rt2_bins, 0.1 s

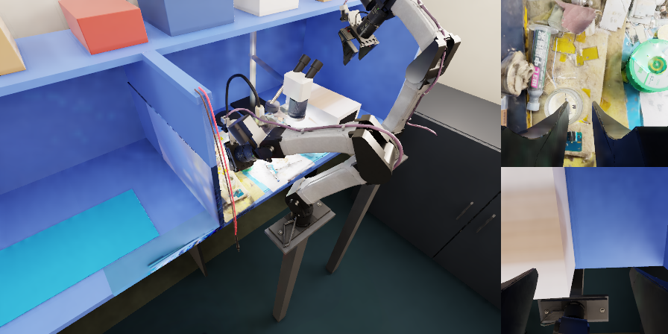R 274 -280 307, 50 -1 -86, -3 -100 -1, 87. L 260 305 89, 76 5 -64, 0 -100 -7, 21. Camera -284 658 713, 56 -44 -70, -62 -79 0

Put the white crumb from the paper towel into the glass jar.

0 128 128 128 128 128 128 0 127 115 125 129 122 126 189
